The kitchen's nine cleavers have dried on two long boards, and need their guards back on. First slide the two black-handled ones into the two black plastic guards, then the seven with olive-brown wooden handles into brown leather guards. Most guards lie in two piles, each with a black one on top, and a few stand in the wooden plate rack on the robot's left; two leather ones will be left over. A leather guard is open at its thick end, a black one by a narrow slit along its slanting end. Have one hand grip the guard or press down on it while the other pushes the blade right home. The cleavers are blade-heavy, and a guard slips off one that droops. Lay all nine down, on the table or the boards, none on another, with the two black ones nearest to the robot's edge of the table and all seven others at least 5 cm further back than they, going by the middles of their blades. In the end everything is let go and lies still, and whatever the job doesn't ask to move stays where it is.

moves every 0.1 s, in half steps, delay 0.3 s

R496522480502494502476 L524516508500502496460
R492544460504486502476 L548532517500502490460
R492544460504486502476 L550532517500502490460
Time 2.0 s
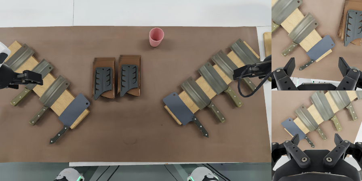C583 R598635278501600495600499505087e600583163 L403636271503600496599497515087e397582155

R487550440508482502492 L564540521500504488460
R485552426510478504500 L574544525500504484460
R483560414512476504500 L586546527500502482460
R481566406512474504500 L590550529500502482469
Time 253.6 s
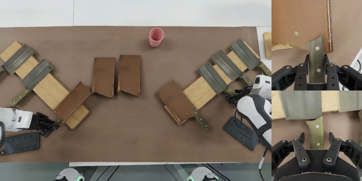C583 R632710270493599511585500553064e603584167 L398699226536592484564463433032e377584130

L486528480520498532490
L482526482516498530490
L482522484514498526490
L480520484512498526490
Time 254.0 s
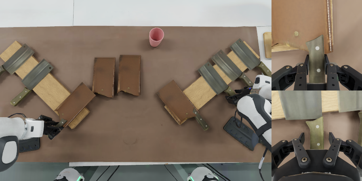C583 R632710270493599511585500553064e603584167 L399704226524597496568481429032e376585121

L480520486514498526490
L480520486512498524490
R500498500500500502460 L480516484508496520490
R500498500500500502460 L478512482504496514490
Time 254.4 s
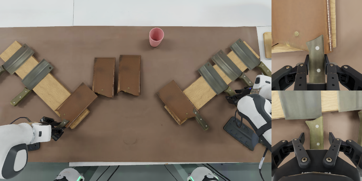C583 R632710270493599511585500553064e603584167 L400706226516599503569491428032e377586118

R500498500500500500460 L478508484500498512490
R500498500500500500460 L476508484498498512490
R500498500500500500466 L476506486498498512490
R500498500500500500466 L476506486498498512490
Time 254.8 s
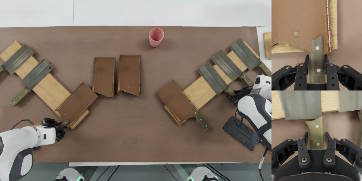C583 R633710270493599512585500553034e603584167 L400707226513599507569496428032e378586116

R500498500500500500466 L476506486498498512490
L476506486498498510490
L476508486498498510490
L480506486498498510490
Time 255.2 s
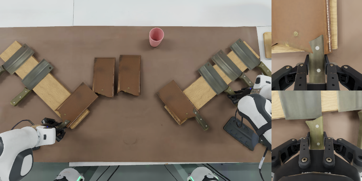C583 R633710270493599512585500553034e603584167 L400707226513599508569497428032e378586116

L482506486498498508490
L482506486498498508531
L482506486498498508531
L482506486498498508531
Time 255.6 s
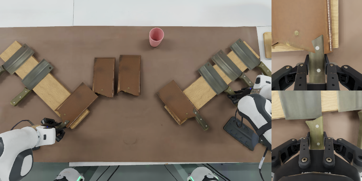C583 R633710270493599512585500553034e603584167 L400707225511599508569498428032e379586116

L482508486498498508524
L482510484496500508512
L482514482496500508500
L482514482496500508500
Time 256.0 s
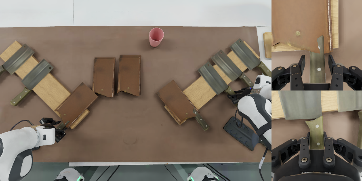C583 R633710270493599512585500553034e603584167 L399706226512599509570498428063e378586115

L482514482496500508500
L482514482496500508500
L482516482494500508500
L482516482494500508500
L486514484494498508500
L488512486496498506500
L488512486496500506500
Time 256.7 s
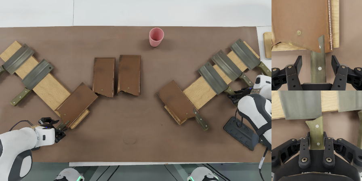C583 R633710270493599512585500553034e603584167 L399706226511599509570499428063e378587115

L488512486496500506500
L490510486496500506500
L490510488496500506500
L490510488496500506500
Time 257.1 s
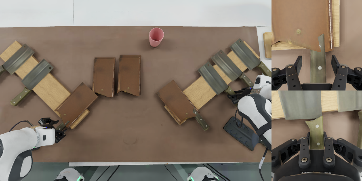C583 R633710270493599512585500553034e603584167 L399706225510599509570499428063e379587114

L490510488496500506500
L490510488496500506500
L490510488496500506500
L490508488496498504500
L492506492
L496504494
L498502496
L498502496
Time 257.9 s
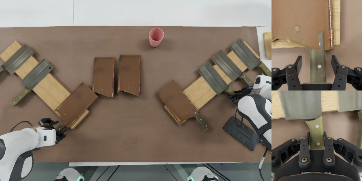C583 R633710270493599512585500553034e603584167 L398707224508599508570500428063e379587114

L498502496
L498502496
L498500498
hold
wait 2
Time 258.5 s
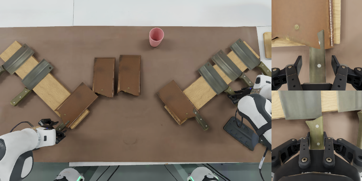C583 R633710270493599512585500553034e603584167 L398708224508599507570499429063e379587114

R498486498 L496472500
R498472498 L494446498
R498456500 L498416502
R496446500 L502396506
R496450500 L510402514504500498463
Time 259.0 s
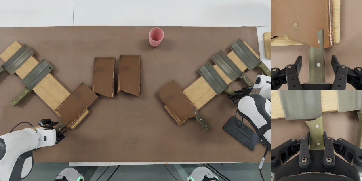C583 R633709270494599511584499554034e604583166 L397707223508600506570499429063e379587112

R496460500 L518420516504500498463
R498472498 L522442518502502498465
R498486498 L526458518498502498480
R498494500 L528466518498502496495
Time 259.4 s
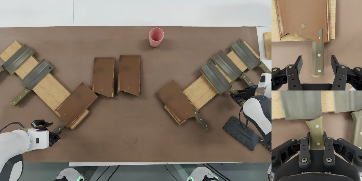C583 R633702270493599512584500554034e607582162 L397693224507600507570501429047e377590106

L530472518
L530476516498502494500
L528482512496502494500
L528482512496502494500
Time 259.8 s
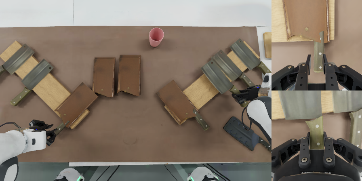C583 R632700270492599512584500554034e609582159 L398688226505600508570502429027e377591104

L528482514496500494500
L530480514496500492500
L528486514496502492500
L528490512496502492500
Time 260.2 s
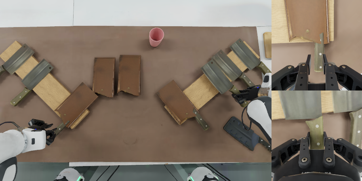C583 R632700270492599512585500553034e609582159 L398685226505600509570503429027e376591105

L528494510496502492500
L526498508496502492500
L526498508496502492500
L526498508496502492500
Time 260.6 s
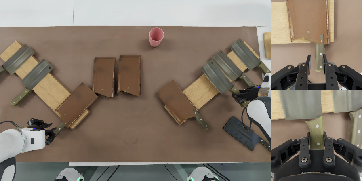C583 R632700270492599512585500553034e609582159 L399684227504600509570503429027e376591105

L526498508496502492500
L526498508496502492500
L522498508496500492500
L514500508496500496500
L506502506
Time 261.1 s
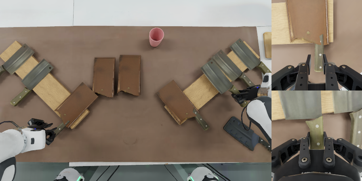C583 R632700270492599512585500553034e609582159 L400683227506599509570502429027e376591105

L502502504
hold
hold
hold
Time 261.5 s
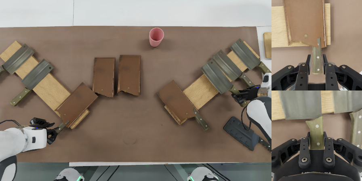C583 R632700270492599512585500553034e609582159 L402683228507599508570501429027e376590106

hold
hold
hold
hold
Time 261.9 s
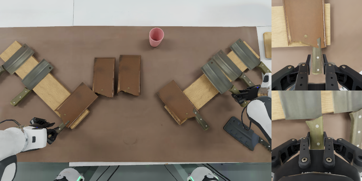C583 R632700270492599512585500553034e609582159 L402683228507599507570500429027e376590107

hold
hold
hold
hold
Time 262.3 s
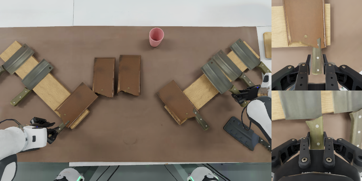C583 R632700270492599512585500553034e609582159 L402683228507600507571500429027e376590107

L494514494500502498531
L488528486500500498531
L480548478500498498530
L476562472502498500518
L476566474504498500506
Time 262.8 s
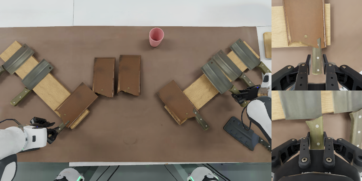C583 R632700270492599512585500553034e609582159 L402684228508600506570499429040e376590107

L474564478
L478558488506500504500
L482554494506500506500
L484552500506500506500
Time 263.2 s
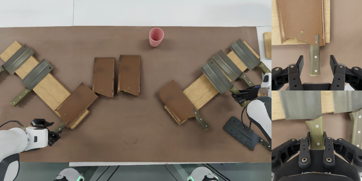C583 R632700270492599512585500553034e609582159 L400692224510599504571496430058e376590107

L484552502506502508500
L482542504506502508500
L484538502504502508500
L484534502504502508500
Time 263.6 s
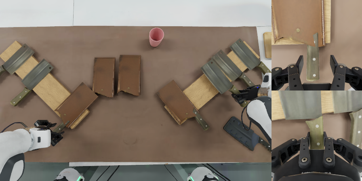C583 R632700270492599512585500553034e609582159 L400698223511599505572496431058e377589109

L484528502506502506500
L486528502506502506500
L486528502506504506500
L488530500506504506500
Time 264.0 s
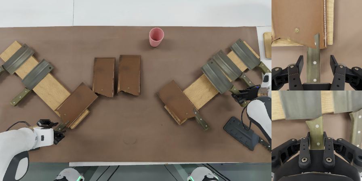C583 R632700270492599512585500553034e609582159 L400702224510599505572496431058e378588112

L488526500506504506500
L490526500506504506500
L490526500504504506500
L492522500504504506500
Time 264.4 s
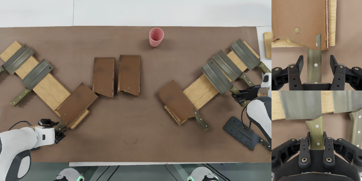C583 R632700270493599512585500553034e609582159 L400704224510599505572496431058e378587114

L492518500504504506500
L492514500506504506500
L492510500506504506500
L492508500506504506500
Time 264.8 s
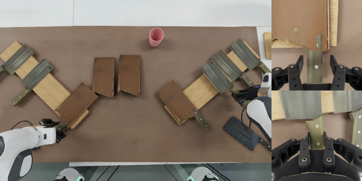C583 R632700270493599512585500553034e609582159 L400706224510599505572496431058e378586115

L492508498506504506500
L492508498506504504500
L492508498506504504500
L492508498506504504500
L494508498506504504500
L494508500506504506500
L496508498504502504500
L496506498
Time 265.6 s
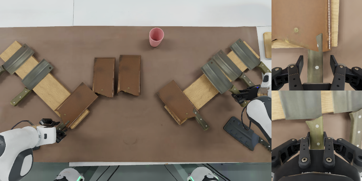C583 R632700270493599512585500553034e609582159 L399707224509599505572497431058e379586116

L496506498
L496504498
L496504498
L498504498
hold
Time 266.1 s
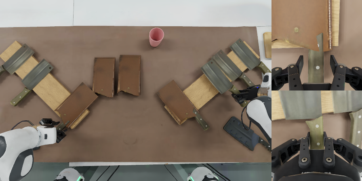C583 R632700270493599512585500553034e609582159 L399707224509599506571498430058e378586116

hold
L500502498504500502460
L500502498504500502460
L500502498502498502460
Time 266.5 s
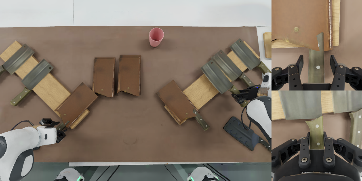C583 R632700270493599512585500553034e609582159 L399707224508599506571498430057e378586116

L500500498502498500460
L500500498502498500468
L500500498502498500468
L500500498502498500468
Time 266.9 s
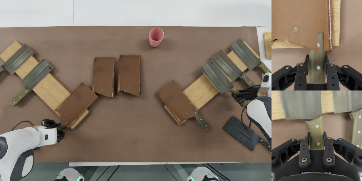C583 R632700270493599512585500553034e609582159 L399708224508599506571499429032e378586116

hold
hold
hold
hold
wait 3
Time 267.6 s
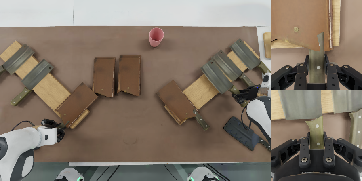C583 R632700270493599512585500553034e609582159 L399708224508599507571499429032e378586116

hold
hold
hold
L500488500492500492490
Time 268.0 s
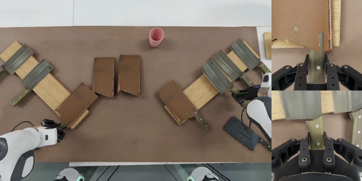C583 R632700270493599512585500553034e609582159 L399708224508599507571499430032e378587115

L498480500484500484490
L498468502476500474490
L500458504468500466490
L500452514466502460490
L498448526466502460490
